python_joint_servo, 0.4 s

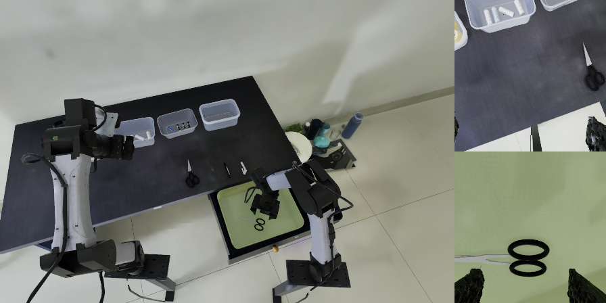R joints 31 122 57 -32 -8 48, 235 -144 -95, -17 4 -98, -31 -95 1, 63. L joints 12 76 100 -83 6 11, 278 352 316, 51 0 -86, -2 -100 -1, 94. Camera -138 17 960, 55 0 -84, 3 -100 2
right.servo_j([0.546, 2.129, 0.999, -0.563, -0.136, 0.843])
right.gripper.move(0.063)
left.servo_j([0.208, 1.333, 1.738, -1.448, 0.106, 0.192])
left.gripper.move(0.094)

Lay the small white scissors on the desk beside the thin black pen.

right.servo_j([0.553, 2.189, 0.985, -0.491, -0.137, 0.850])
